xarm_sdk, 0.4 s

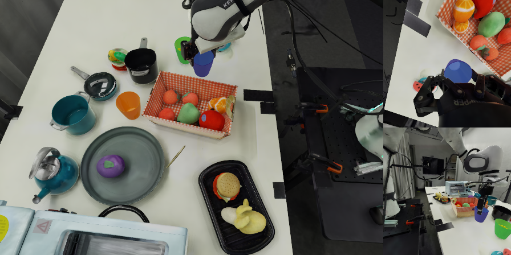R 547 -232 109, -2 -2 -100, 87 48 -2, 78. Camera 551 354 739, 3 -46 -89, -100 -6 0
arm.set_servo_cartesian([547.1, -231.9, 108.9, -178.7, 0.6, 119.0])
arm.set_gripper_position(749)

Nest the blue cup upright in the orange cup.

arm.set_servo_cartesian([592.0, -192.6, 197.7, -179.7, 0.1, 119.0])
arm.set_gripper_position(360)
